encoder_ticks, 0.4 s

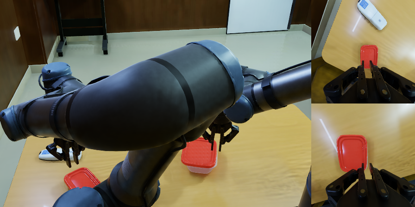R joints -41 -81 -135 -55 90 69, 323 -124 102, -2 -1 -100, -34 -94 1, 21. L joints -54 -64 -142 -64 90 3, 291 352 122, 0 0 -100, 52 -85 0, 20. Camera -482 200 775, 85 -12 -51, -14 -99 0
1586,1128,516,1419,3077,2831,21,1430,1320,432,1318,3077,2087,20

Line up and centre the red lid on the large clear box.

1547,1075,505,1491,3070,2793,20,1430,1321,433,1318,3077,2087,20
